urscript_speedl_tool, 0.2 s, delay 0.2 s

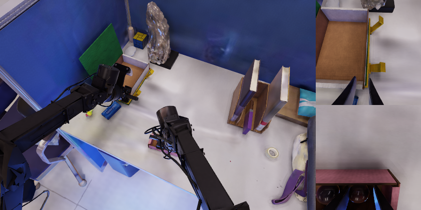R 55 728 252, 5 98 17, 95 0 -31, 37. L -129 659 466, 28 72 63, 91 0 -41, 21. Camera 747, 0 86 51, 100 0 0

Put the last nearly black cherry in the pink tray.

speedl(in_tool([0.014, 0.004, -0.113, 0.08, 0.05, -0.19]), a=5) # right
rq_move(148) # right
speedl(in_tool([0.000, 0.000, 0.000, 0.00, 0.00, 0.00]), a=5) # left
rq_move(190) # left
